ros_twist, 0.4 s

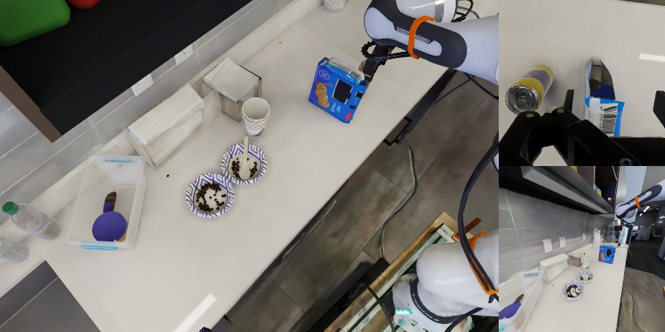R 523 -291 264, -5 -1 -100, -21 98 0, 74. Camera 210 430 1043, 35 -28 -89, -64 -77 -1

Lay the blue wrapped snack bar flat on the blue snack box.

twist: {linear: {x: 0.000, y: 0.000, z: 0.000}, angular: {x: 0.00, y: 0.00, z: 0.00}}
gripper: {position: 0.074}
